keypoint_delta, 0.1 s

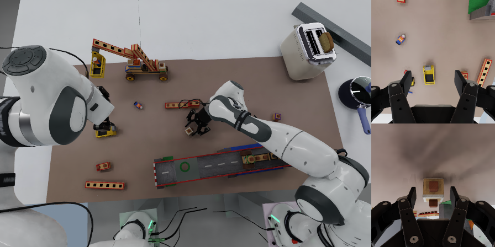R 34 908 177, -56 71 -43, 61 0 -80, 57. L -265 597 169, 0 100 0, 12 0 -99, 68. Camera 934, 1 97 23, 100 -1 0

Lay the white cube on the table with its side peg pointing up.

R498502502496498502501498495 L500500500500500495500500504
